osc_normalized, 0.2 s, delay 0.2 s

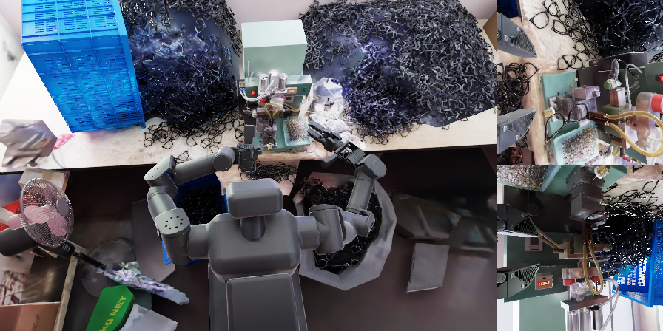R 559 -315 293, 77 63 -10, 11 2 99, 39. L 485 -24 271, 70 -11 -71, -16 -99 0, 75. Camera -192 14 1348, 47 -2 -88, -6 -100 -1

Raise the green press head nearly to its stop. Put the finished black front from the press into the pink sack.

[0.052, 0.040, -0.005, -0.005, -0.013, 0.008, 0.30, 0.006, -0.081, -0.011, -0.006, 0.006, 0.023, -0.39]
